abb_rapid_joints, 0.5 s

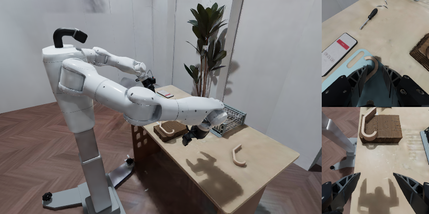R joints -22 -32 8 -51 20 -16 81, 451 -396 86, -2 42 -91, 100 4 0, 88. L joints 15 -46 10 -55 -59 29 -35, 582 268 48, 34 -33 -88, -70 -71 0, 36. Camera -51 -930 688, 44 75 -49, 86 -51 0
T_ROB_R: MoveAbsJ [-21.9,-31.8,8.4,-50.8,20.4,-15.5,80.7], vmax, fine, tool0;
T_ROB_R: g_MoveTo 87.9;
T_ROB_L: MoveAbsJ [14.6,-45.8,10.0,-55.4,-58.7,29.1,-35.1], vmax, fine, tool0;
T_ROB_L: g_MoveTo 35.6;

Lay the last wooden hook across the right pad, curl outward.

T_ROB_R: g_MoveTo 88.6;
T_ROB_L: MoveAbsJ [17.5,-51.3,10.2,-48.4,-59.1,26.9,-35.2], vmax, fine, tool0;
T_ROB_L: g_MoveTo 0.0;
